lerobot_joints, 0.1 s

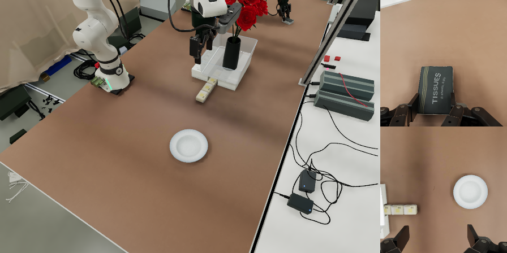R joints 7 4 -13 -93 1 98 -5, 586 -579 426, 3 -1 -100, 0 -100 1, 88. L joints 44 49 -35 -109 -33 179 84, 706 681 21, 53 -22 -82, -39 -92 0, 49. Camera 855 -1141 872, -30 50 -81, 87 49 -2
{"right_j1.pos": 7.1, "right_j2.pos": 4.3, "right_j3.pos": -12.8, "right_j4.pos": -92.5, "right_j5.pos": 0.6, "right_j6.pos": 97.8, "right_j7.pos": -5.0, "right_grip.pos": 100, "left_j1.pos": 44.3, "left_j2.pos": 49.2, "left_j3.pos": -34.9, "left_j4.pos": -109.0, "left_j5.pos": -33.5, "left_j6.pos": 179.1, "left_j7.pos": 84.2, "left_grip.pos": 55}

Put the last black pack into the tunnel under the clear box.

{"right_j1.pos": 7.1, "right_j2.pos": 4.3, "right_j3.pos": -12.8, "right_j4.pos": -92.5, "right_j5.pos": 0.6, "right_j6.pos": 97.8, "right_j7.pos": -5.0, "right_grip.pos": 100, "left_j1.pos": 44.1, "left_j2.pos": 46.7, "left_j3.pos": -34.6, "left_j4.pos": -110.0, "left_j5.pos": -33.8, "left_j6.pos": 177.8, "left_j7.pos": 83.1, "left_grip.pos": 56}
